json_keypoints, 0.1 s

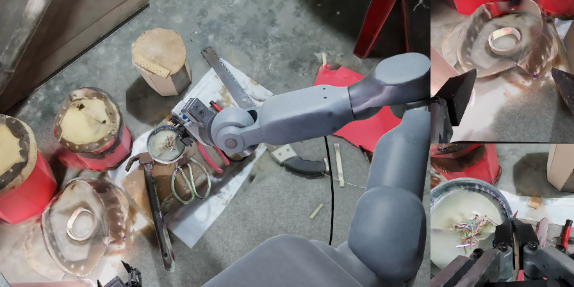R 512 -138 280, 53 20 -82, 34 -94 -1, 4. L 309 212 197, 79 7 -60, 9 -100 0, 74. Camera 88 35 1452, 27 -19 -95, -57 -82 0
{"right": {"points": [448.1, -161.6, 378.5, 507.8, -126.4, 279.8, 516.0, -148.8, 279.7]}, "left": {"points": [213.4, 203.5, 269.4, 312.7, 165.1, 196.8, 304.5, 258.8, 196.8]}}

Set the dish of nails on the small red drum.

{"right": {"points": [479.0, -142.8, 388.3, 540.2, -110.2, 289.9, 546.9, -129.0, 289.9]}, "left": {"points": [213.3, 203.5, 269.3, 312.7, 164.7, 196.7, 304.4, 259.1, 196.8]}}
